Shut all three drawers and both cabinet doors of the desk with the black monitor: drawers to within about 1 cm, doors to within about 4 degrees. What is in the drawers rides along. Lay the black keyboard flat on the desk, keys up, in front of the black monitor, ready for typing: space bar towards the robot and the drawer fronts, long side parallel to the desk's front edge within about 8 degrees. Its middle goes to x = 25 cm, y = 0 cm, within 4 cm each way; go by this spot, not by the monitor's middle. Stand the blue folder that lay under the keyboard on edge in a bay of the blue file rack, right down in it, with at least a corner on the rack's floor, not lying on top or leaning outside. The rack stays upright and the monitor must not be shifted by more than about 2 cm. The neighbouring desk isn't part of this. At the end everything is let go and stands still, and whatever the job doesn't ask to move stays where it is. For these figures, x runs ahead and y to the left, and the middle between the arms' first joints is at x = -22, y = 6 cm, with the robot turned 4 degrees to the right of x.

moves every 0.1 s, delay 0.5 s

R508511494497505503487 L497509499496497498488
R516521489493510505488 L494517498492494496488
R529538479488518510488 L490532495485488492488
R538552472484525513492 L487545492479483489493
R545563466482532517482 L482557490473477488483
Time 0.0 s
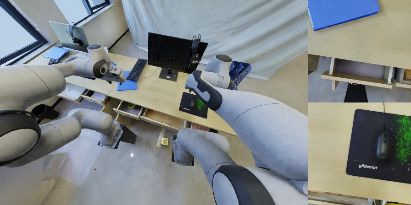C562 R580639345500600504598501480078e558556229 L425644371501600498598498483078e401556260

R548568462480536519500 L480563488470474487495
R549569459481541520482 L477568487468470488482
R549569458481544520494 L476569486466467488495
R549567457483547518482 L474570486466465490482
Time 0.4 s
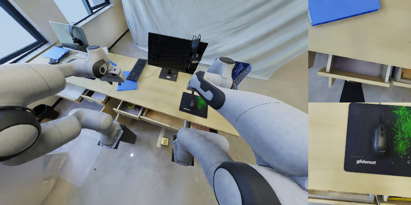C562 R588647339492600497593506465047e560554234 L422650370509599488599490493048e401554268

R549566456484548516495 L473570487466463491495
R551564454484548513484 L471571487467463494484
R552562453484548511500 L470572486468463495500
R554560451485546507486 L469571485470464497486
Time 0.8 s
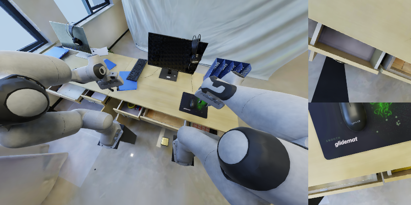C562 R601663328473595488574513434024e564551246 L417667365526591469596480521024e402550284

R554560449484545505500 L468570484472465498500
R554557446484542502500 L469567484475467500500
R552556444484539500500 L470565485477468501500
R549551445485535498500 L473560486480472502500
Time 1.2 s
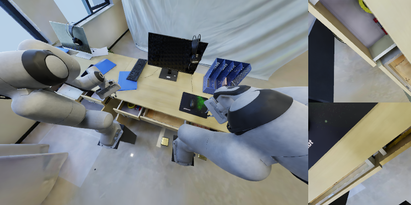C562 R615681312454588493533510406002e574550262 L408686360547577457579486560001e403552311

R546548447485531497500 L474556487482474502500
R539540455487525497500 L478548490485479503500
R533534462489521497500 L481541492488482503500
R521524477493514498500 L488528496492488502500
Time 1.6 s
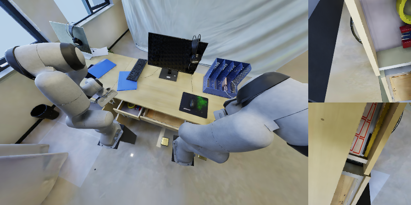C562 R631698293451587504486496401000e590555277 L398707353563566459551505586000e399564337

R512516489496509499500 L494517500495493501500
R506509497498505500500 L498508502498495500500
R503506501499504500500 L500504504499496500500
R503505502499504500500 L500503503499497500500
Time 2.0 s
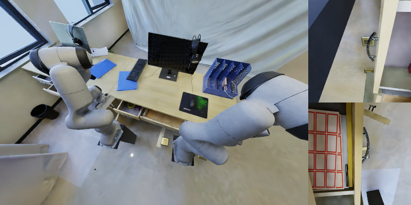C562 R641707280455589505464487408000e600560284 L393719350569562463534518592000e395573349

R502505501499503500500 L500503502499497500500
R501505501 L500503502
R501505500 L500503501
R501504500 L500502500
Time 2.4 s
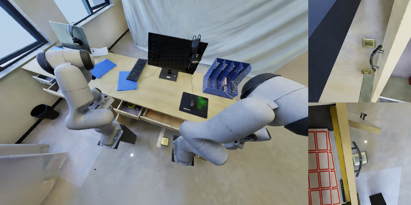C562 R644710277456589504460484410000e605564287 L391723349569562463530521593000e393578353

R501503499 L501502499
hold
hold
hold
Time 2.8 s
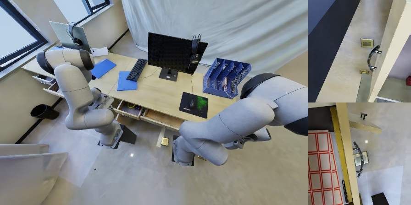C562 R644710277456589505457484411000e605564287 L391723350570562465528521594000e393578353

hold
R500498501
R499498501
R499498501
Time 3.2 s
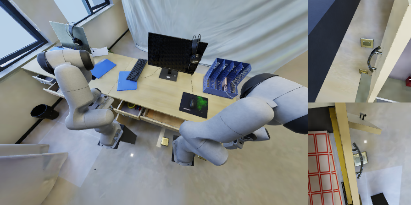C562 R644711277455589504457483411000e606565288 L391723349570562465528522594000e392579353

R499498501
R499498501
R501505494499504501500 L498506498499498500500
R502512488498508502500 L495513496497495501500
R505523479497514503500 L492523494495491501500
R507533471495518505500 L489532491493489502500
R509545467494521506500 L486541490492487502500
R511553465494522507500 L485547489491486503500
R512560468495523507500 L485551490491484503500
R514564472497524507500 L486553491492483503500
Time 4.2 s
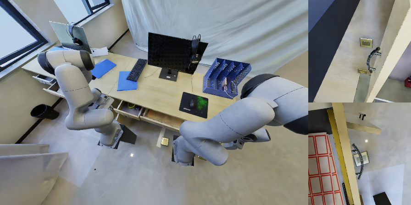C562 R645712275456589507451483414000e609567288 L390725349572562467524523594000e391581355

R515565477499524507500 L488552493493483503500
R515565482501525507500 L490550496493483502500
R516562488504525506500 L493544501494483501500
R517558493507525505500 L495538506495482500500
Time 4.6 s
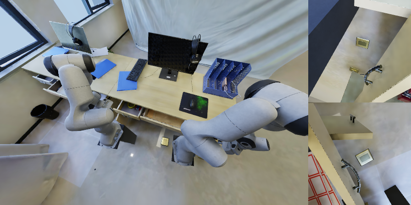C562 R647724266455588514434478429000e620576287 L387735346576560474508531595000e385591360

R517550500510525505500 L499526515498481497500
R517542505512526504500 L502514522500481495500
R517527514516525504500 L504505527502481493500
R516515521518524504500 L504501528502481492500
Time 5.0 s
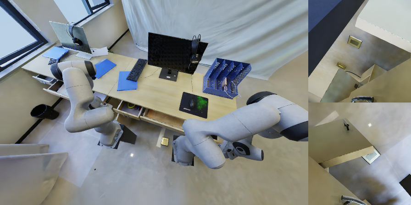C562 R650742260456586526419474448000e633592283 L385749345579559485490537592000e377603363

R516505525520523504500 L506499533503481492500
R515500527520523503500 L508500536504482491500
R516499533521521503500 L512500550507483491500
R516500539521519503500 L515500562509484490500
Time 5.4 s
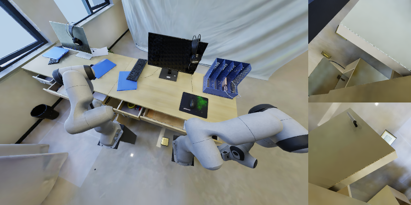C562 R653755261463580546408476468000e641604273 L387756350584555501474539588000e370611362

R522500556523516501500 L518499572510485490500
R528499569525514500500 L519499576510486490500
R532498579525512499500 L518498577511486489500
R533498582525511498500 L517498576511486489500
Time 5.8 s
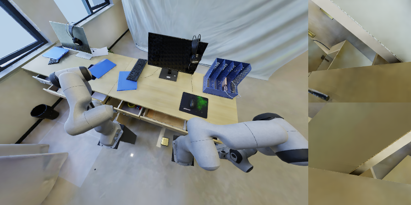C562 R657756268475568569403479486000e644609264 L390755359586547519461538584000e365613360

R531498576524511499500 L515498569510486489500
R529498568522512499500 L513499562509486489500
R524498553520513500500 L510500551507486489500
R520499541519513501500 L507500542506486489500
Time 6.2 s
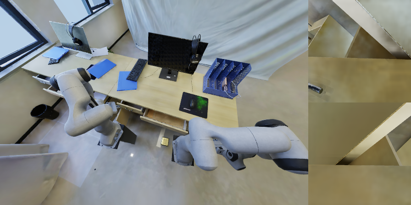C562 R662756285488552585402480499000e645613258 L397755379586535536452534581000e362618359

R516499529516512502500 L504501532504486489500
R513500521515512503500 L502501526503487489500
R510501515512511503500 L500501520502488490500
R509501513510510503500 L499502517501490492500
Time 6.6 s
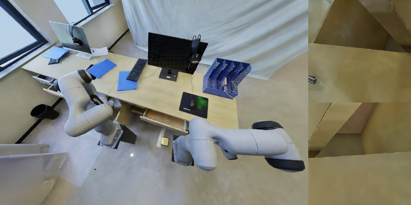C562 R670755307500533594402480507000e646620258 L403754397583522551444533576000e361624359

R508501511508508503500 L499502514501492493500
R500500500500500500500 L500500500500500500500
R500500500500500500500 L500500500500500500500
hold
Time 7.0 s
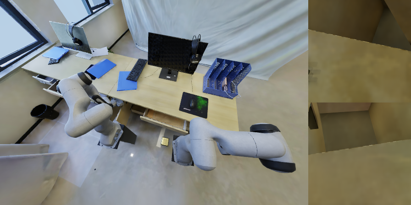C562 R673754315511521597404476516000e646626256 L405754405577510563438536570000e359629358

hold
hold
R500504495498499501500 L495504496498501502500
R501508490496499502500 L489508493496502503500
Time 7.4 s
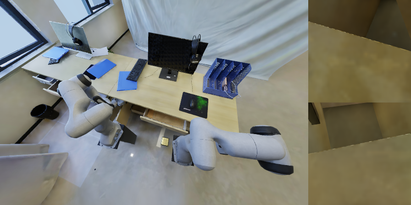C562 R674754315514519597405475519000e646627254 L405754407574506567436538567000e357632356

R502515481493499505500 L480515486492502504500
R502520473491499507500 L474522479489502504500
R501526467490499509500 L471529472486502504500
R499530465489498511500 L472533467484502504500
R497534463487498512500 L473538463482502503500
R495537463487497513500 L475541461481502502500
R492539463486496514500 L477542459481502502500
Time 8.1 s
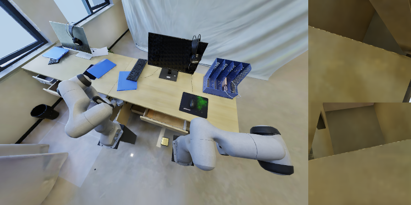C562 R676756311515523596406473521000e646627254 L400756406573510567435539565000e356632356

R491540463486496515500 L479542458481502502500
R488539464486496516500 L482539458481503501500
R487538465487496516500 L484537459481504501500
R484535467488496516500 L489531461482506500500
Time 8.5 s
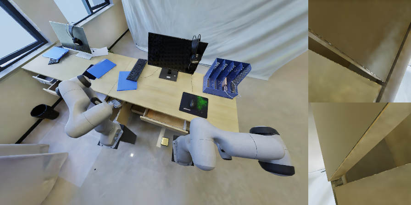C562 R677764298516537592411466529000e646629254 L390766396571525566432548555000e355634355

R482533470488496516500 L493527464482507500500
R479528475489495516500 L503519468484508499500
R477525479491495516500 L512512470486510498500
R473518487493495515500 L519507475487511498500
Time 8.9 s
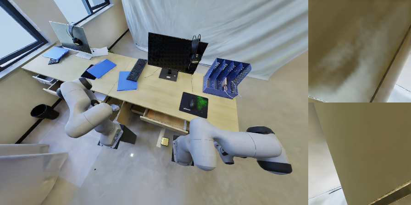C562 R676772288512548587416458535000e646631255 L384775386569535563430555545000e355637354

R471513493495496515500 L524505477488511498500
R469508499498496514500 L530503479489511497500
R467505502499496513500 L536501480490512497500
R464502508501497511500 L546500482491512495500
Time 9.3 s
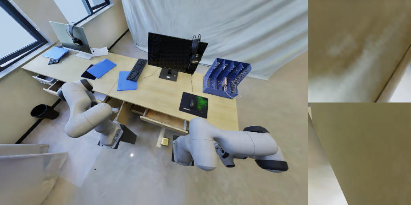C562 R671780280505557582423450540000e646635256 L382781378571542557432562539000e355640354

R463501514503497510500 L556500484492512494500
R459499526507497509500 L564499488493511493500
R454499535510497509500 L568499492494511492500
R452498543512498508500 L567498498496510493500
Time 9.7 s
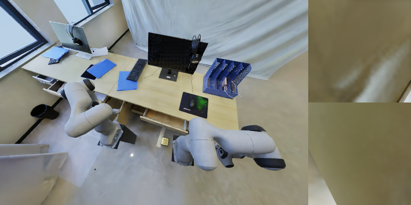C562 R666782280500559581430442542000e646636258 L389782376575543550437568537000e358641356

R453498548513498507500 L564498502497509493500
R458498551514499504500 L560499508499508494500
R463498552514500502500 L557501514500507495500
R470498553514501499500 L551504521501505497500
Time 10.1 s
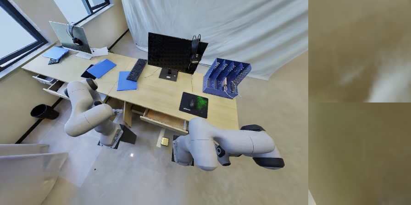C562 R658783286496555583434436539000e646638259 L404782375581539544444573538000e363643359

R475499553513502497500 L547507527502503498500
R480499549512503496500 L540509528502501499500
R485500545512503495500 L535509528502500499500
R489502536510503495500 L527510523501499499500
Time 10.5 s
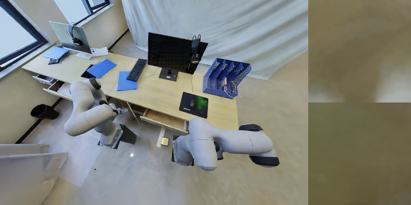C562 R647782304493543590438427529000e646641260 L425780380587530540454578542000e368646362

R493504529509503494500 L521510518500499500500e522511508
R496505520507503493500 L514511512499499501500e521508507
R498506515506503493500 L511510508499499501500
R499506510505503493500 L509508505
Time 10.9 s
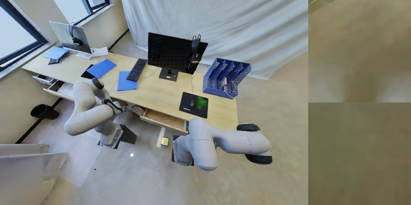C562 R642781320497532595437426523000e645645262 L436779390587524542456578545000e372649364

R499505509505503493500 L507506505499499500500
R500505510505502494500e497513508 L508506506
R501505512504502494500e497512510 L508506508e518504507
R501505512504501495500 L508506508e518503507
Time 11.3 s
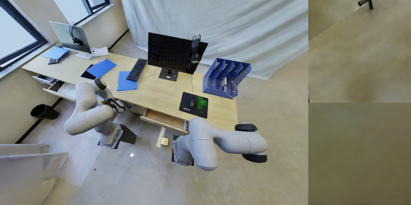C562 R642780326500527596434428521000e645648263 L440780395586524545455577545000e375650365

R501505511503500496500 L508506508
R501505511502499497500 L508506508
R501505511502499498500 L508505507
R501505511502499498500 L508505507
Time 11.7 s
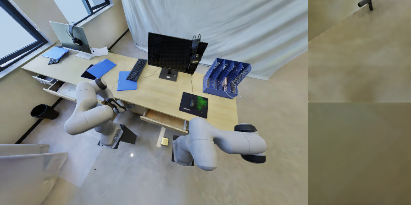C562 R642780326504525597431431521000e645649262 L440780395585523547455578544000e376651365

R501505511502499498500 L508505507
R501505511502499498500 L508505507
R501505511502499498500 L508505507
R501505511502499498500 L508505507
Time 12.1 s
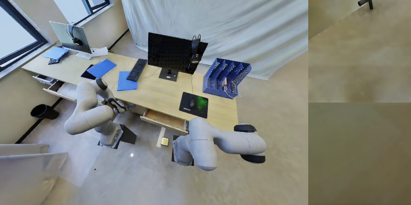C562 R642780326505525597430431521000e645649262 L440780395585523547455578543000e377651365

R501505511502499498500 L508505507
R501505511502499498500 L508505507
R501505511502499498500 L508505507
R501505511502499498500 L508505507
R497497499500496497500 L500500496
R493489487498492496500 L491495485
R486479476496486492500 L484489474500504502500
R479470466495481490500 L478484463500506503500
R470457457495475487500 L473476454500508504500
R465448452494471486500 L470467450501510505500
R462440448495467484500 L468459450502511506500
R459436447495465483500 L467453452504511506500
R457432447495462483500 L467447455505511507500
R455430448495460482500 L467444457506511507500e491437499
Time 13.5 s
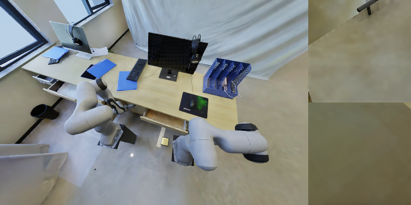C562 R640777319496529596423438516000e646642263 L435780390585524547454578543000e375648365

R454429450496458482500 L468441460507511508500
R454429451497457481500 L469439462508512508500
R454430455499455482500 L470438464509512509500
R454431458501454482500 L471436467510512509500
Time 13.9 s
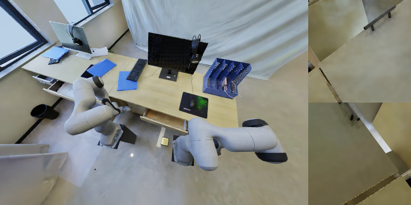C562 R631763305474536590412453493000e646625266 L426772379587527542453574549000e372639365

R455434464503453484500 L472436470512512509500
R455437469505452485500 L474435472513512509500
R457442479506450487500 L475436475514512510500
R459446486507449488500 L477436477515513510500
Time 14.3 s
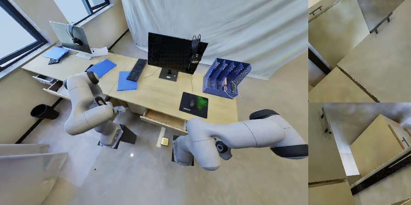C562 R621746291449546573414469459000e641605273 L415760371588531537452566558000e369624364

R461454497507448490500 L479437481516514510500
R462460504507447491500 L482438484517516511500
R462467511506447493500 L485440489518518511500
R461472516505446494500 L488443492519520512500
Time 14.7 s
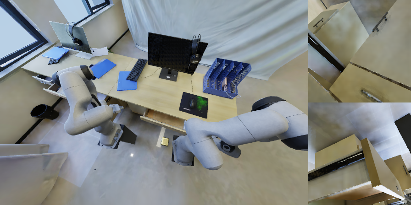C562 R610730282429553546438483423000e631586280 L406745367588535533453554570000e369608360

R460477520504446495500 L492447498520523513500
R460481521502446494500 L496450501520526514500
R460484522501447493500 L501455507520530516500
R461487522500447492500 L504460511520533517500
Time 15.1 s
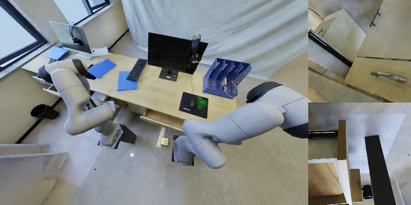C562 R600719285419557511482493402000e617574289 L399730365588538528458536583000e371593354

R460489522500447491500 L507464516520536518500
R460491522501447491500 L509467519521538518500
R458493520502448491500 L510471525521540518500
R458495519502448490500 L510474530521541518500
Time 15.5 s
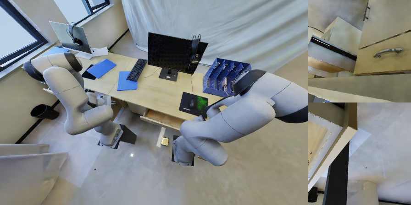C562 R587714295429561466541497409000e600566298 L395716370589543516477511597000e378578347

R457497517503448490500e444495510 L511476535521541518500
R456500517504448491500e444499510 L512478538521541518500
R454503514504448492500 L513480540521541518500
R452505511504448493500 L513480541521540518500
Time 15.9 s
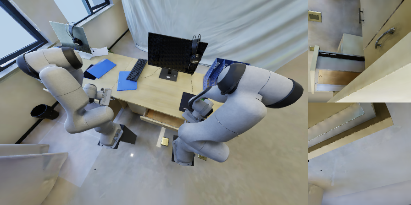C562 R575712304455566440577495436000e586564304 L398707377585553498507491599000e386570343

R450510506503448494500 L514481542520539518500
R449514503502448494500 L514481543520539517500
R448521500501449495500 L515481545520538517500
R447527498500449495500 L515481546520537516500
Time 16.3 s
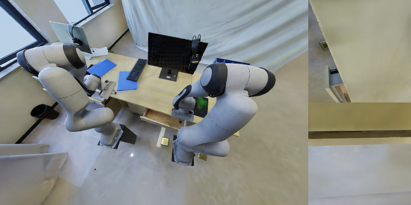C562 R560712310495570429598490483000e570563308 L402700390571567480547476585000e395566340

R448533497500449495500 L515482546520535516500
R449537498500449495500 L516482546519534515500
R451542499500449495500 L516482545518532514500
R452545501500449495500 L516483545518531514500
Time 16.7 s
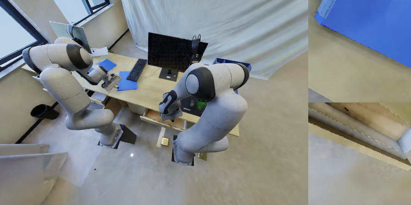C562 R543713312533574441593485534000e554565310 L407695404550582472578472556000e401564340

R454549504501449495500 L516484544517529513500
R455551507501449495500 L516486543516527513500
R459554510502449494500 L515489541515525512500
R461555513503449493500 L515491540514524512500
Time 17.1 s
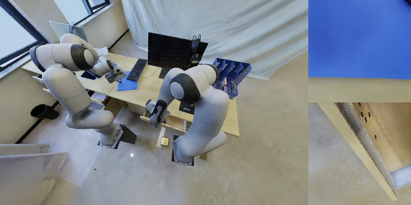C562 R523723310560574471558484580000e536574313 L414689420527593477595477519000e407564340

R464554515503450492500 L513494537512522511500
R465553516503450492500 L512495535511520510500
R469549516503453491500 L510496530509517508500
R471545516504456491500 L508497525508514507500
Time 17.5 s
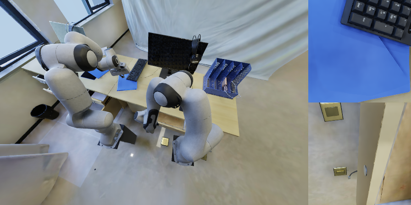C562 R508735309567574505511483598000e518587312 L420683432512598488599487493000e411565341

R476537516504462492500 L504499517506510506500
R480531516505468492500 L501500511504508505500
R487521515504478494500 L500501507503506504500
R493512515504486496500 L499501505502505504500
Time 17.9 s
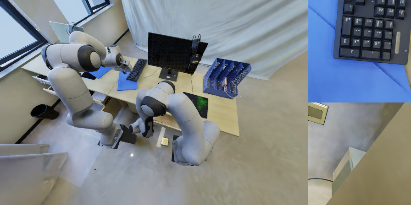C562 R497749310560571537465482592000e505600307 L424681441504600496597495476000e413566342

R497507514503491497500 L499501505502505504500
R499503515503493497500 L499501504502505504500
R500502514503493497500 L500501504502504503500
R500502512503493498500 L500501503501502502500
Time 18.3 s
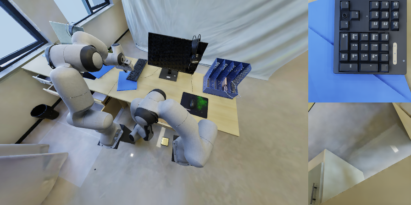C562 R492757311552568552443483580000e498608303 L425680443503600499596497473000e414567343

R501503509502495498500
R501503504502497499500
R500503501
R499502500
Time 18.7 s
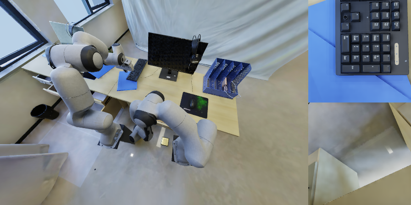C562 R491758312551567554439483578000e497610302 L425680444500600500595500470000e415567343

hold
hold
hold
hold
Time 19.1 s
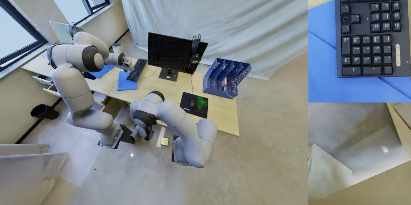C562 R491758315549565558436482575000e496611302 L425681445499600501595501469000e415567344

hold
hold
hold
R503498506501499499500 L503514504500499499500
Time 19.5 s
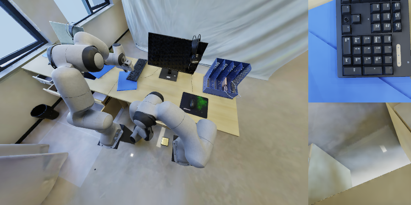C562 R491758316549564559435482574000e496611301 L425682445499600500595501469000e416569345

R505498514502498497500 L505527510499497499500
R506498517503497496500 L507535513499496499500
R506498519503495495500 L510542519499496499500
R505499519502493494500 L514545524500497498500
R504500518502492493500 L515542525500497498500
R507501526503492492500 L516540527501497498500
R511501537504493490500 L517539528501497498500
R510501534503495492500 L514528523501497498500
R512501542503497492500 L512521518500496498500
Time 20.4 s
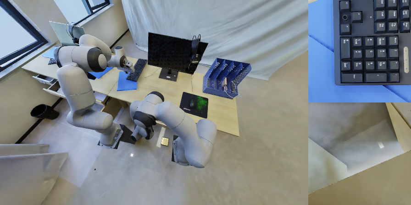C562 R493758321549560563432481571000e496612302 L426693448498600499595501469000e417575351

R513501546504499493500 L510515514500496497500
R514501550504500493500 L509512512500496497500
R512501542503500494500 L508509509500496497500
R513501544503500494500 L507508506500496497500
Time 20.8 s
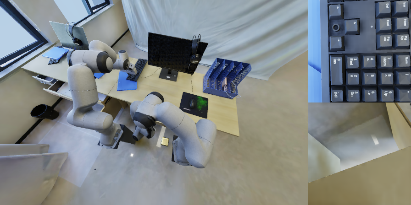C562 R495757327548556568427483566000e496613302 L429703454498600500595502469000e418583358

R513501546503500494500 L507507504500496497500
R514501550503501493500 L506507503500497497500
R512500544502501494500 L506505502500497497500
R513500546502500493500 L506506502500497497500
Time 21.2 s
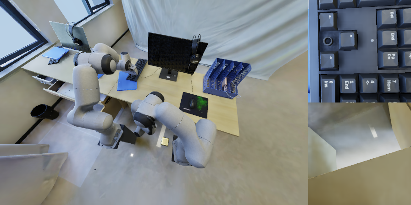C562 R500757339551549571425484565000e496615304 L430708457498600500595502469000e419588361

R514500548503499493500 L506506502500497497500
R512500543502499493500 L506506503501497497500
R511500540502498492500 L506508503501496497500
R509500537501497490500 L506510503501496497500
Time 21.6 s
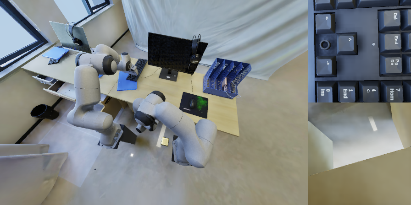C562 R503757349553545572425485564000e497617306 L430709458498600499595502469000e420590362

R507500531500496489500 L504512498501496497500
R506500527500495488500 L503514493501496497500
R504500522499494488500 L501514482501495497500
R503500519499494488500 L498514471501494497500
